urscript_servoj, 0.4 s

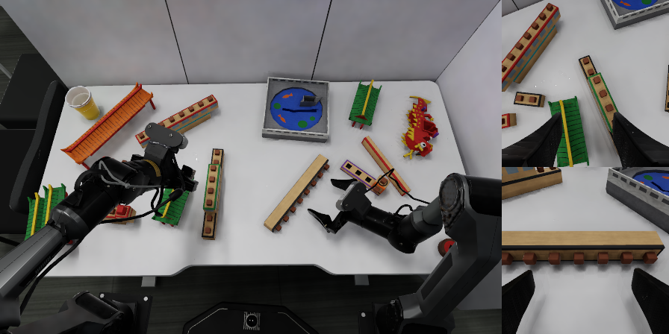R joints -5 117 -19 -56 -61 -5, 291 -179 43, 55 67 -49, 78 -62 2, 97. L joints -27 74 -50 2 37 -2, 298 167 203, 48 -22 -85, -42 -91 -1, 51. Camera 2 -5 852, 42 2 -91, 1 -100 -2
servoj([-0.0898, 2.0396, -0.3333, -0.9718, -1.0707, -0.0907]) # right
rq_move(8) # right
servoj([-0.4694, 1.2874, -0.8747, 0.0364, 0.6495, -0.0321]) # left
rq_move(126) # left

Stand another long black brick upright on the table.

servoj([0.0047, 2.1100, -0.3769, -0.8807, -1.0844, -0.1026]) # right
rq_move(6) # right
rq_move(123) # left
